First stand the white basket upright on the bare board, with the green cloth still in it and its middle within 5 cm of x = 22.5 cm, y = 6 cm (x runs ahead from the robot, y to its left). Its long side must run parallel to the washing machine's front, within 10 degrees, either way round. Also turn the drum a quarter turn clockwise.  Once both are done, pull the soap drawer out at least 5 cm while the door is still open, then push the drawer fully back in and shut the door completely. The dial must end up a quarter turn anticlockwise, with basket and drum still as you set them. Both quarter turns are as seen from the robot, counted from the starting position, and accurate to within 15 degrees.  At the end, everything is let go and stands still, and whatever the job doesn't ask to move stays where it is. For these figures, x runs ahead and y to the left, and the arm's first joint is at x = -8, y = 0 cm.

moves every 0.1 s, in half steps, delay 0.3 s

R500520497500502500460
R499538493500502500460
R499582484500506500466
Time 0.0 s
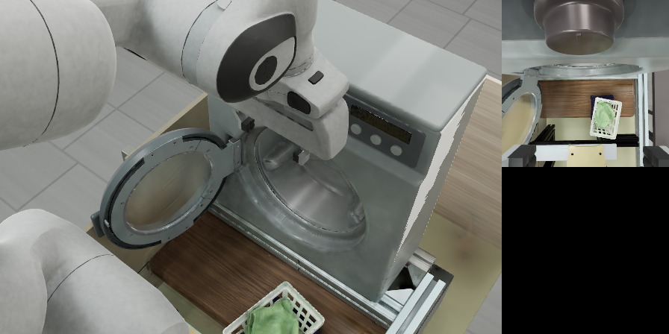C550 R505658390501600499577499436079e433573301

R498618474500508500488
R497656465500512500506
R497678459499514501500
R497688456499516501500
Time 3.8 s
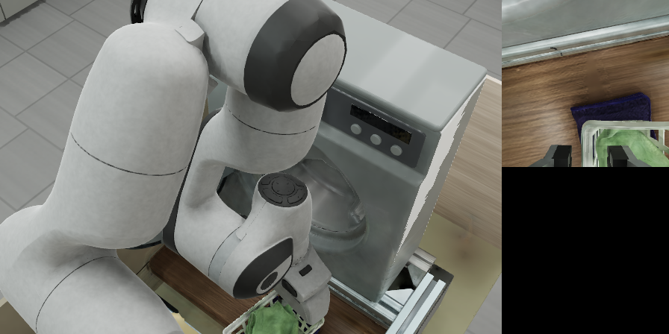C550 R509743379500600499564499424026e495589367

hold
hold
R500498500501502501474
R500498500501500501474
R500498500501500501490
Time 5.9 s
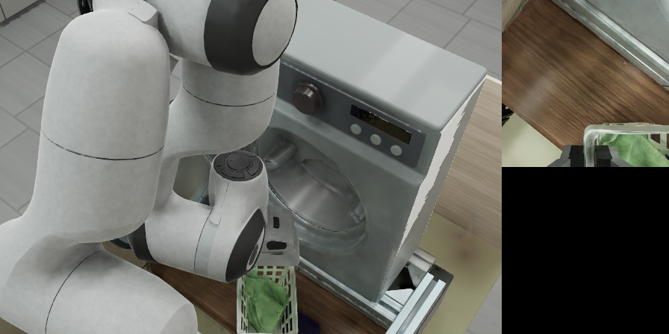C550 R491739389499600500599501510007e481586374

R450516514499408499494
R459526511499420499494
R468532510499430499494
R484542506500448497494
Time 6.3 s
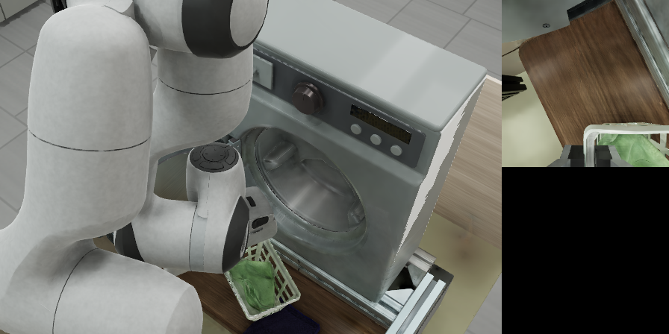C550 R483739392499600500588501547007e475587377

R493548504499462496494
R503540500499474496494
R507530499497484497494
R510518499500488497494
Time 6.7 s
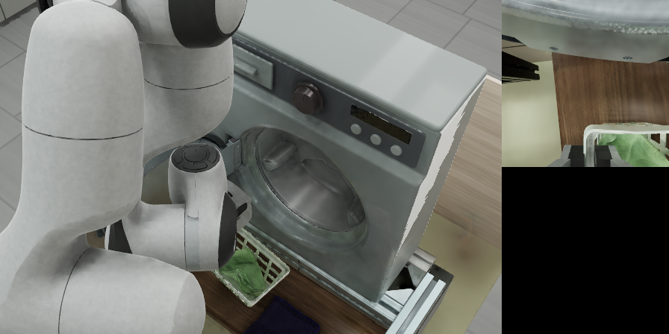C550 R477743394499600501568501573007e470590383

R511510500500490497494
R510508499500492497494
R510506499500492497494
R507506499499494499494
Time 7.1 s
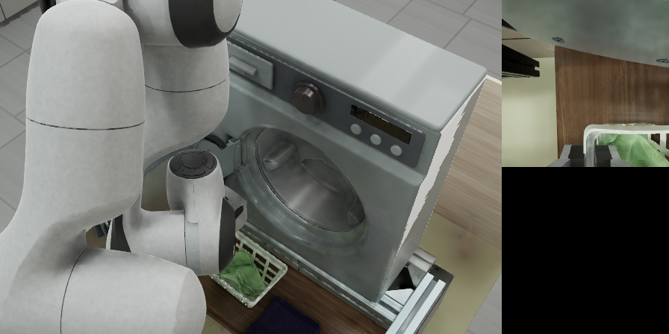C550 R476746394499600500565501576007e469594387

R503504497
Re490506507
Re491504505
hold
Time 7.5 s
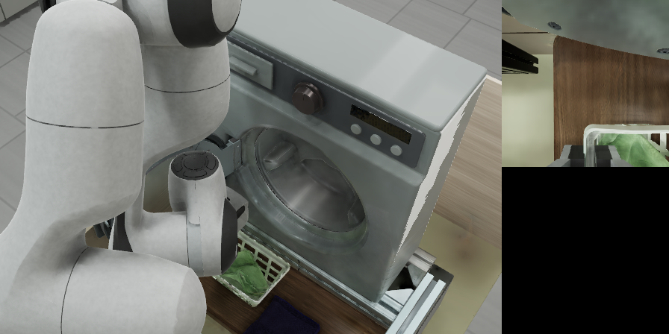C550 R477746394500600500563500577007e469595388

R496502501
R496502501
hold
hold
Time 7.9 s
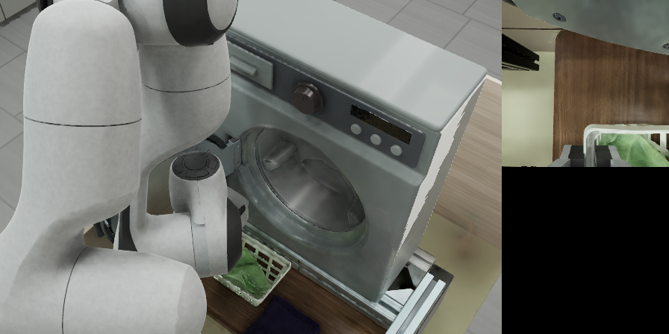C550 R478746394500600500561500579007e468595388

hold
hold
hold
R500482500500498500540
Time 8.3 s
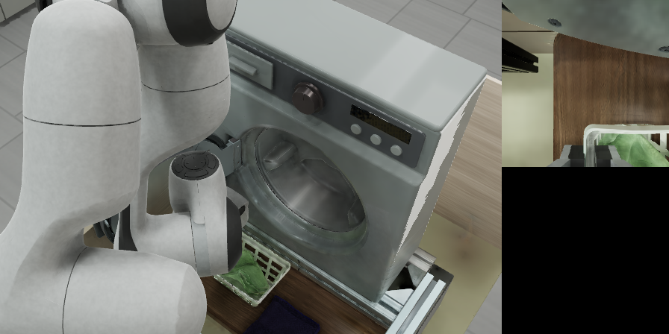C550 R478746394500600500563500578007e468595388

R501464499500498500540
R514426495499498496540
R530390491499498490540
R566380483497494473527
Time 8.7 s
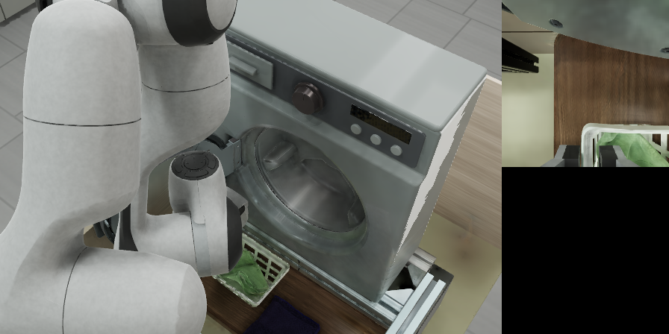C550 R477746394499600500562501578035e467593387

R593382474497488459514
R606402464492480450500e353450448
R613422460489476444500e336496491
R623434459485472440500e335536522
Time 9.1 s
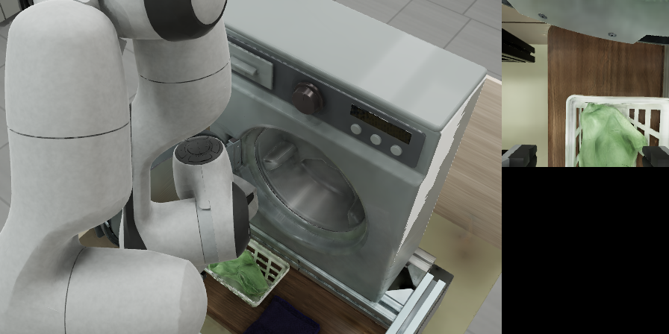C550 R485738394508600498561497579078e464587381

R636440458484470439500
R639448459481468438500
R642454456480468440500
R636460453478470444500
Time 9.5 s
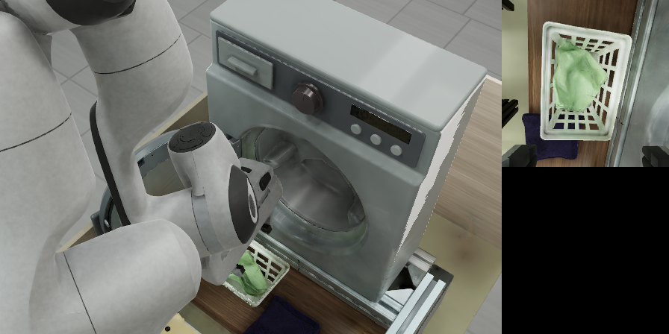C550 R504725391537593497549484586078e442587379

R629464457478470447500
R605472463479476457500
R583480469482480465500
R553488475487488477500
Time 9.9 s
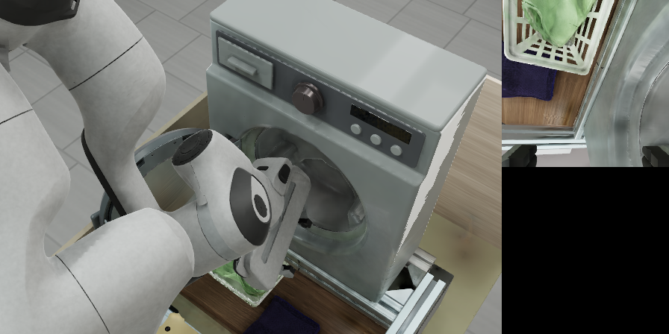C550 R521720387558582497533480592078e428600388

R530492480491492487500
R512498483495496494500
R502500485
R499500484
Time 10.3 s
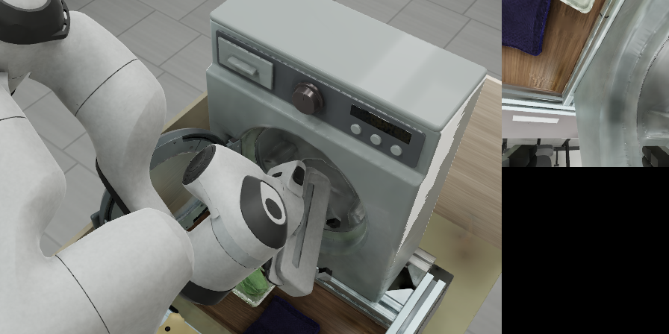C550 R532716385571571497522482596078e421618395

R498500483
R498500483
R496500484
R498502489
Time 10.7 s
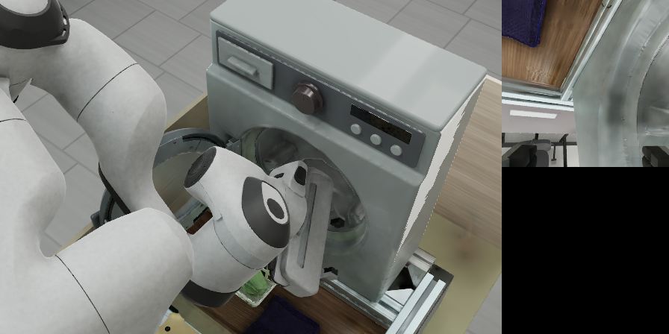C550 R534716385572569497520483597078e420621396

R497502494
hold
hold
hold
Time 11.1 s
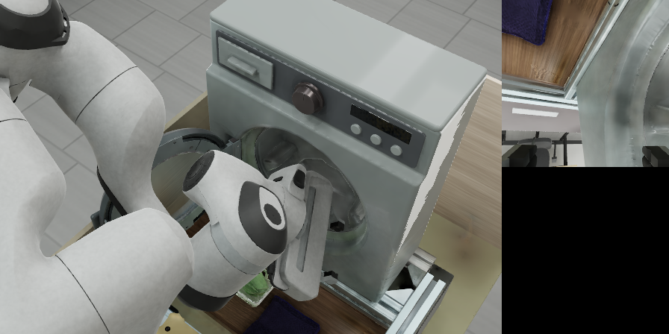C550 R533716383573569497519484597078e420621396

hold
hold
hold
hold
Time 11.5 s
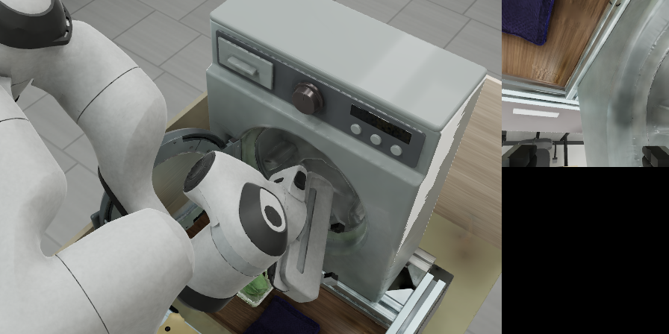C550 R533716383572569497520484597078e421621396

hold
hold
hold
R516500515
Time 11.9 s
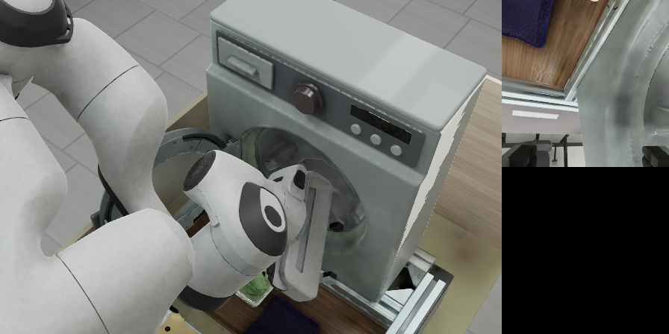C550 R533716383572570497520483597078e422620397

R533500532
R549500550
R561500563
R549506553501504504500
R533510538504504507500
R515516522505506512500
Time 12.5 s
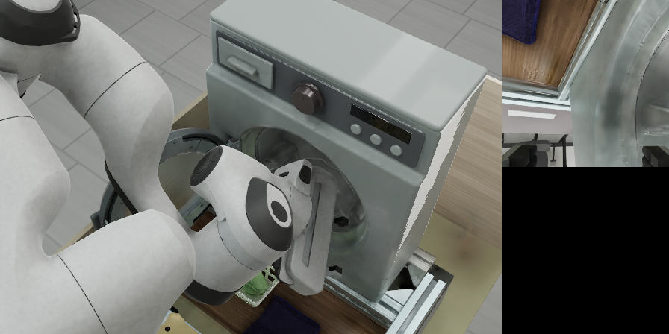C550 R536717387572569498520483597078e424619397

R502524511507506513500
R494528508505506514500
R491530508508506514500
R487532512511506517500
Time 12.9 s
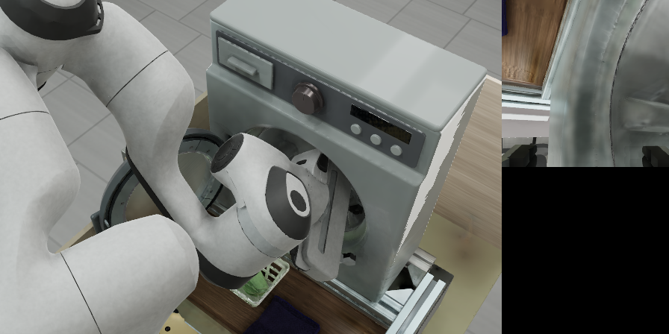C550 R542717392570571499523479595078e432617399

R484534515513508520500
R479536519516508520500
R478536520518510522500
R474538524520512525500e573458487
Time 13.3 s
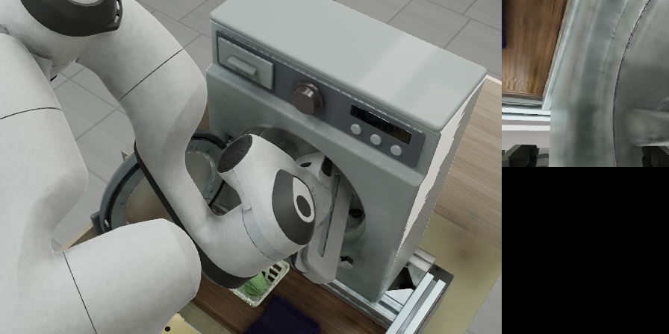C550 R541721393566576500526478594078e438613399

R469542526522514529500e581456485
R465542530523514531500
R465538530523516531500
R460538534524516532500
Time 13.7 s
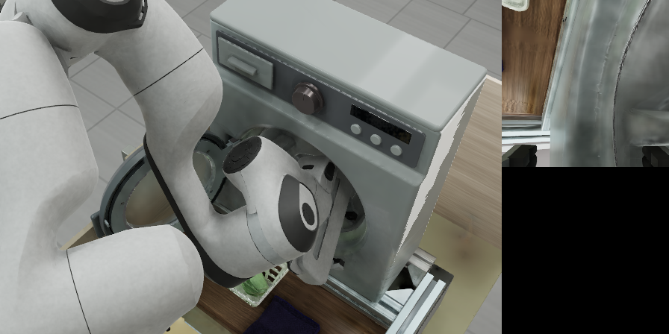C550 R538726395558582503533473590078e447608398

R456538535524518532500
R450538541524516532500
R445538543524516532500
R437536547523512533500e577480472
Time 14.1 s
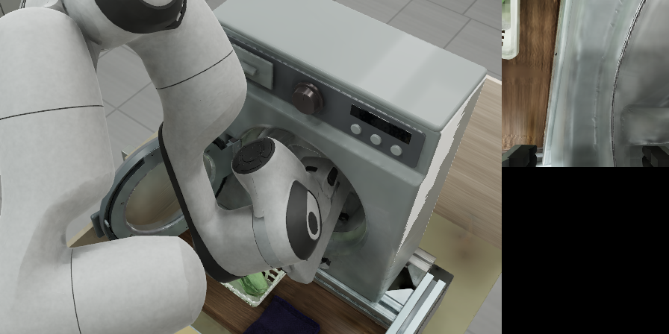C550 R534730398548588508542469585078e457603395

R433534551523508533500e577484472
R429526552521506535500
R427516551521502535500
R424506551521502535500
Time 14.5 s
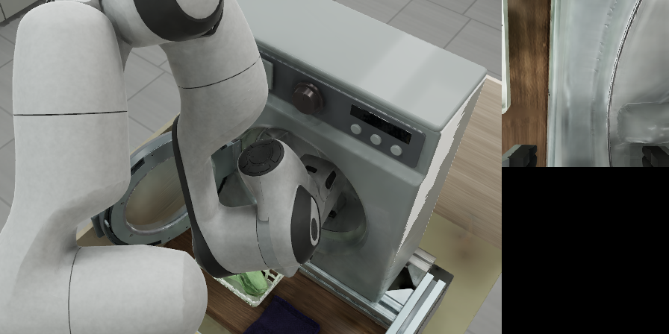C550 R527734405534593517554466577078e469599391

R423500549521502535500
R429496544519502532500
R432492538514502530500e551484458
R448498524509502522500e538490470
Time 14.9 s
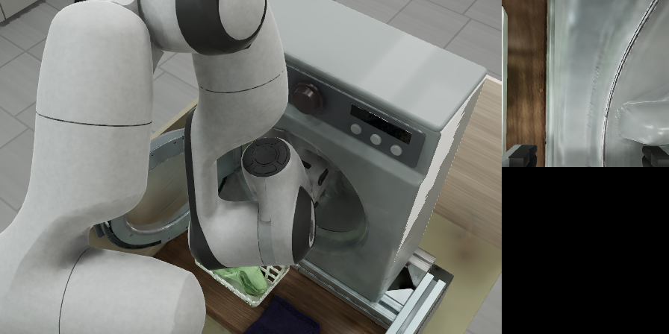C550 R519735411522594526558466574078e478596386

R461504511504502516500
R470510500498500510500
R472516493494498508500
R472518490494498508500
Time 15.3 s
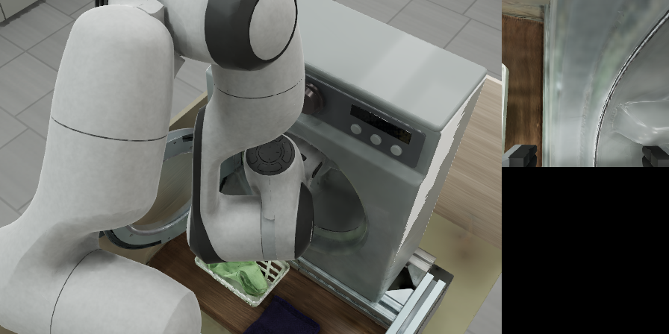C550 R514732417512593535562465570078e484593380

R472520490494498508500
R475520491493500507500
R479518492494500505500
R483516494496502504500
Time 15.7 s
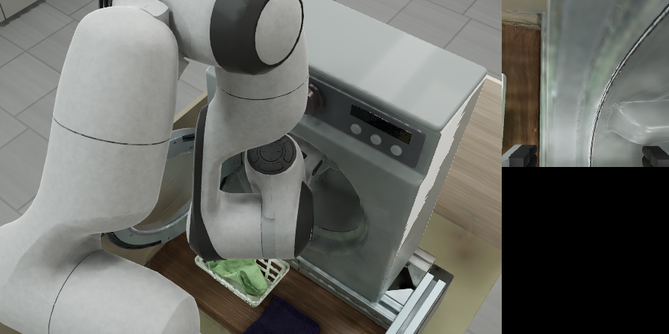C550 R513731418510593536562465570078e485593379

R483516494496502504500
R483514494496500504500
R486512497
R493508498
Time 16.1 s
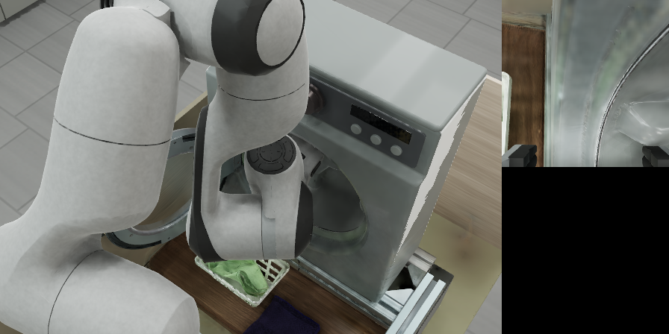C550 R512732418510593535563467571078e486593379

R500506500
R501504501
R504502502
R506500503
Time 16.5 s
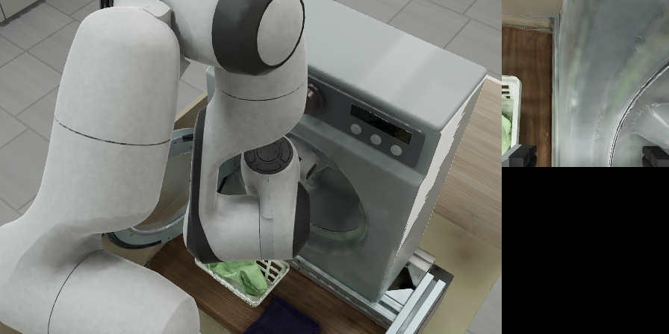C550 R510733417508594534563469571078e486593379

R506500503
R506500503
R506500503
R506500503
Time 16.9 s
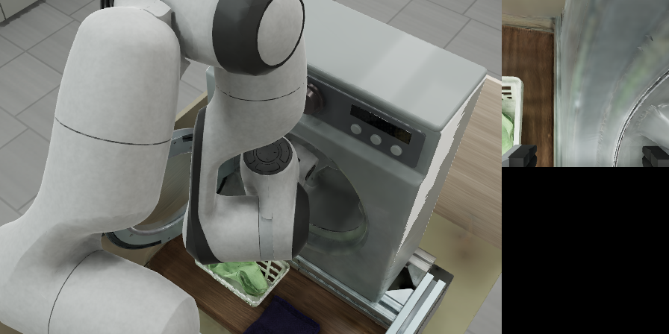C550 R509734417507594533563470571078e485593379

R506500503
R506500503
R504500502
R504500502
hold
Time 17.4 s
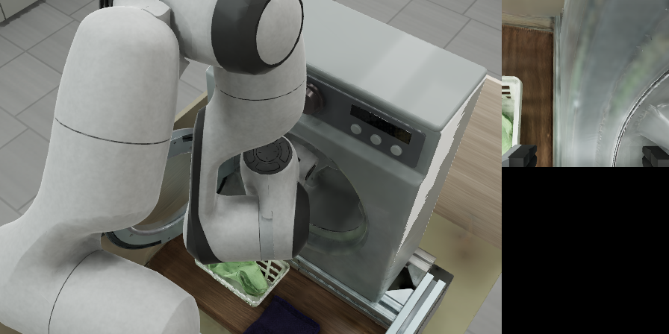C550 R510734417508594533563469571078e485593380

hold
hold
hold
R501496480496502496500
R502492460492502491500
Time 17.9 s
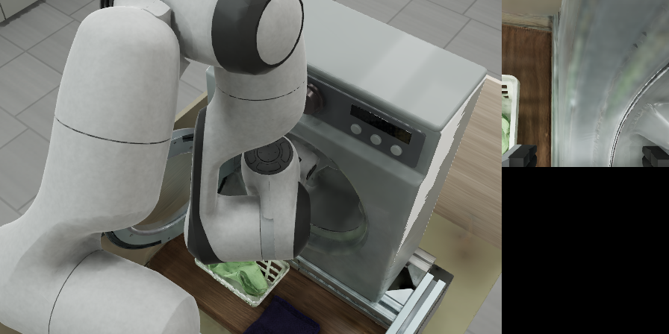C550 R510734417508594534563469571078e485593380

R495478421486506488500
R486464388483508488500
R472438373481536504500
R462416371482564516500e463376351
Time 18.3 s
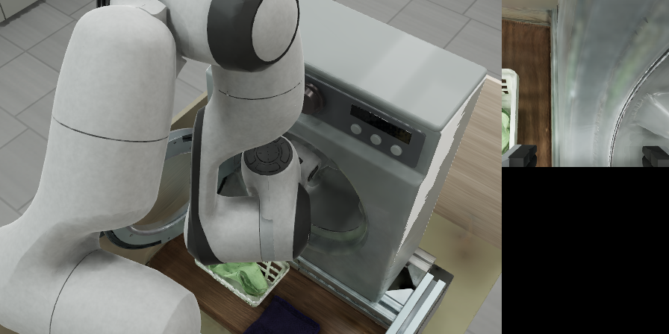C550 R512734414512594531564469570078e483592380

R460402395485590528500
R456396418489606535500
R457386442493616534500
R465382451495620530500
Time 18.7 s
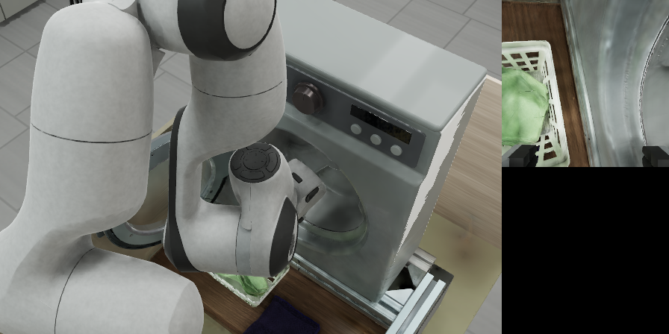C550 R511730400516597520578475558078e478586375

R471374456495622524500
R463372460496622523500e359440309
R457348471501608518500
R461326476502590511500
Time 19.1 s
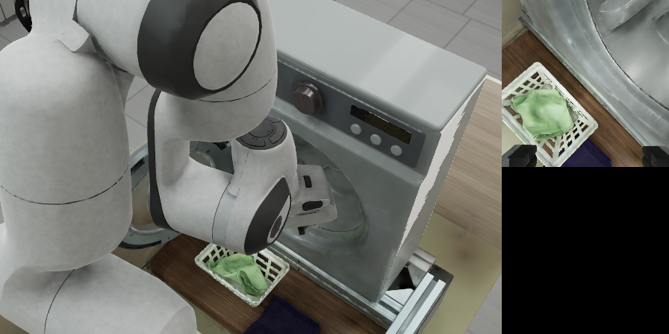C550 R508718394509599509599490504078e473572351

R458308487506566503500
R453300500510546496500
R441306522517530489500
R433318537520518484500
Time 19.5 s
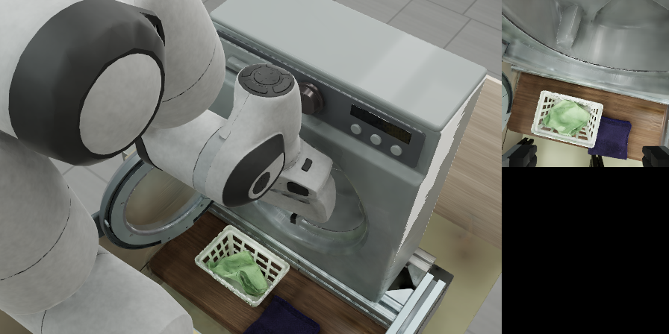C550 R505699394503600505588499452078e456566328

R423348564528510477500
R415372584532504473500
R443412591532502473500
R477442595532502473500
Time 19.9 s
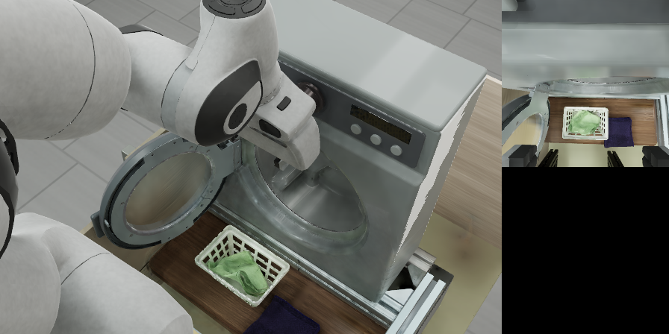C550 R499670403511598514579500439078e438570306

R511476574522502482500
R532498555509502489500
R536510530
R528512512496502496500
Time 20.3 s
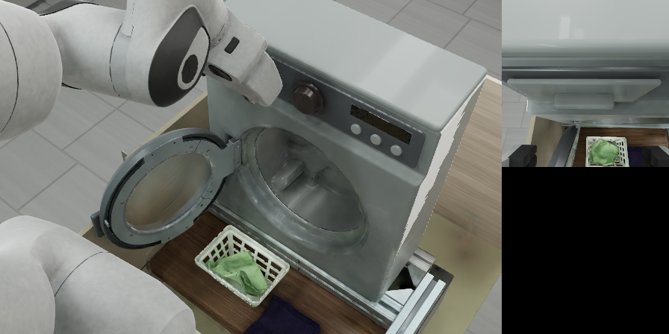C550 R490655418524591533579502438078e432573300

R518510502494502497500
R512506495495500494500
R510504490495500494500
R510504488495500494500
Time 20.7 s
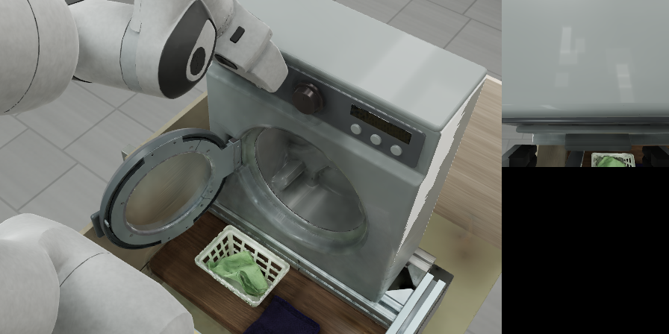C550 R493655425525590536578503437078e434570307

R508504488
R505502490
R500502492
R499502493
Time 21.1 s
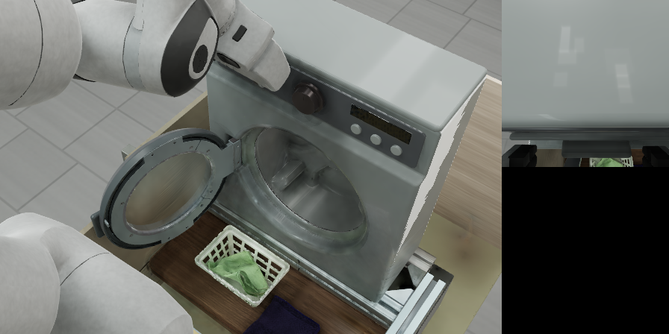C550 R494655425526590535578501438078e434570308

R497500491
R497500491
R499500493
R497498494
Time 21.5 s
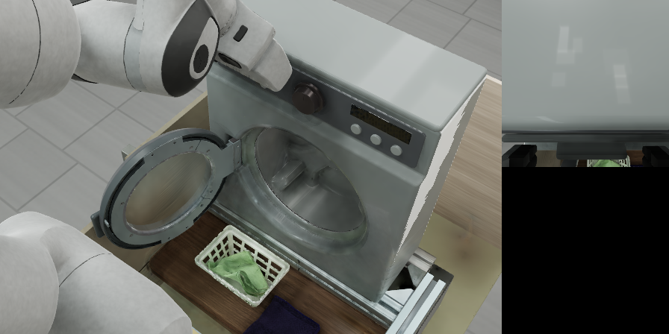C550 R494655424527590534578500438078e433570308

R499498496
R499498496
hold
hold
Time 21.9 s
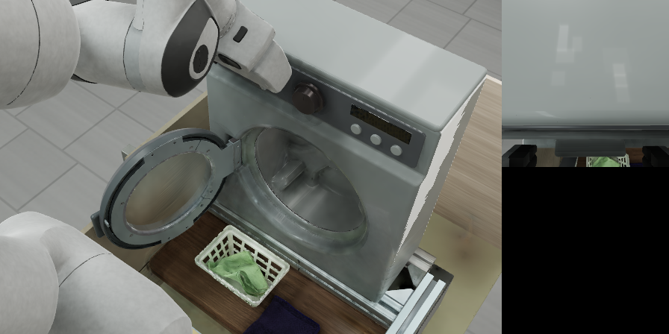C550 R494655424527590534578500437078e433570308

hold
hold
hold
hold
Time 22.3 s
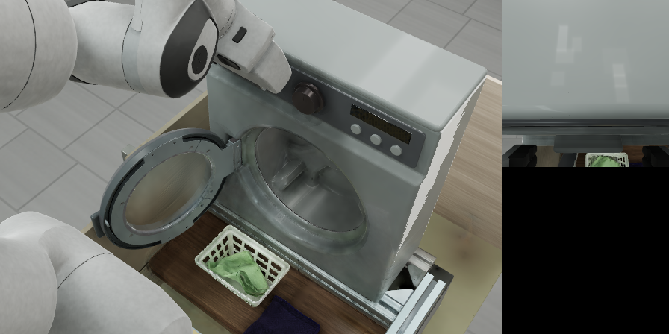C550 R494655423528590534578499437078e433571308

R500500503501500501495
R500498503501500501495
R500498503501500501495
R500498503501500501495
R500498503501500501495
R500498503501500501495
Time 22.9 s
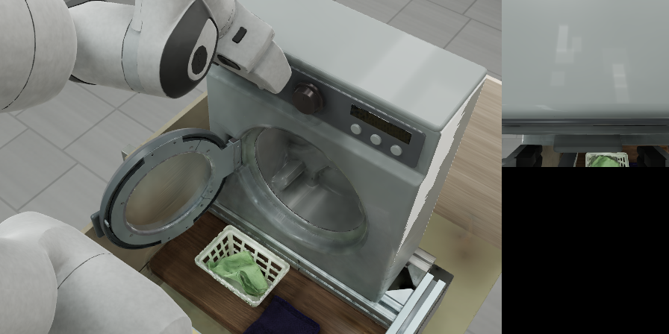C550 R494655423528590534578499437070e433571307

R500498503500500500495
R498498504500500500495
R501498501500500500495
R501498501500500500495
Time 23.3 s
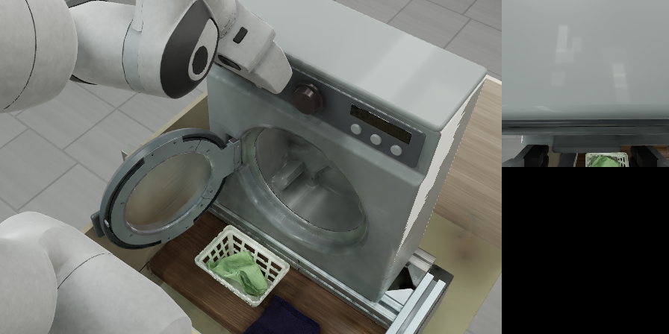C550 R494655423528590534578500437057e433571307

R492498488500500500495
R481498474500500500495
R465498453500500500495
R450498437500500500508
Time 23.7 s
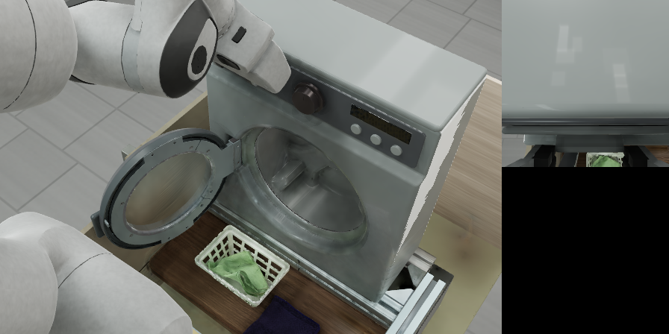C550 R494655423527590534578500437049e433571307

R447498431
R449498433
R461498449
R474498466
